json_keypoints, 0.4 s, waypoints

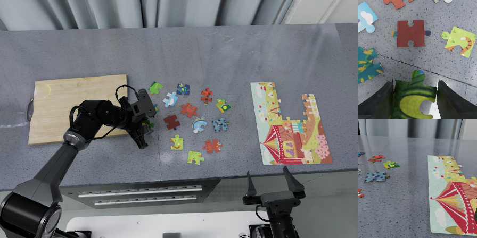R 171 -285 76, 99 5 -14, 6 -99 8, 104. L 334 70 77, 20 -47 -86, -92 -38 -1, 42. Camera -1 4 859, 41 -4 -91, -3 -100 3
{"right": {"points": [52.1, -291.3, 92.5, 166.8, -223.4, 70.5, 174.7, -346.9, 80.9]}, "left": {"points": [309.8, 126.3, 180.8, 304.9, 58.7, 77.1, 362.1, 82.2, 77.5]}}

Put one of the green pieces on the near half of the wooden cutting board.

{"left": {"points": [303.0, 215.9, 179.4, 328.7, 156.5, 74.4, 366.8, 198.5, 75.3]}}
